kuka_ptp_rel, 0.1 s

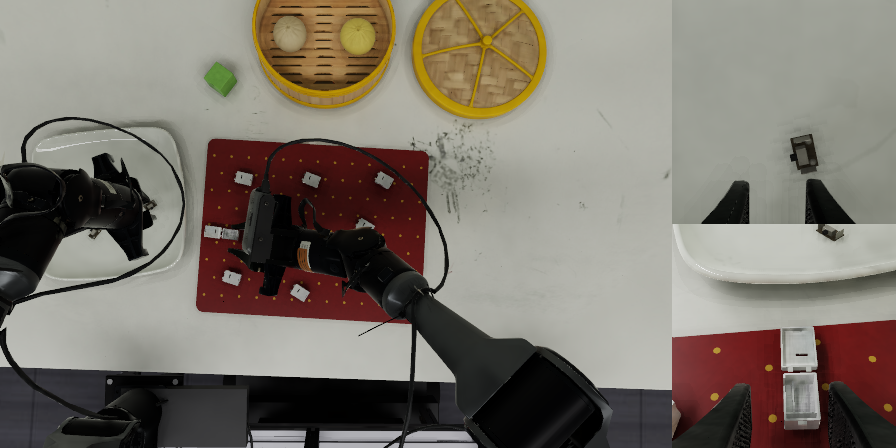R joints 45 124 -67 -67 -34 40, 272 150 37, 9 85 -52, 99 -11 0, 29. L joints -3 99 -60 0 55 -115, 309 291 54, 2 1 -100, 92 39 2, 21. Camera 267 6 696, 5 0 -100, 3 -100 1

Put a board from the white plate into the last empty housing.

R: PTP_REL {A1 -0.11, A2 0.15, A3 -0.24, A4 -0.39, A5 -0.20, A6 0.14}
R: GRIP(29.5)
L: PTP_REL {A1 0.40, A2 0.40, A3 -0.39, A4 0.00, A5 0.12, A6 -0.31}
L: GRIP(21.0)
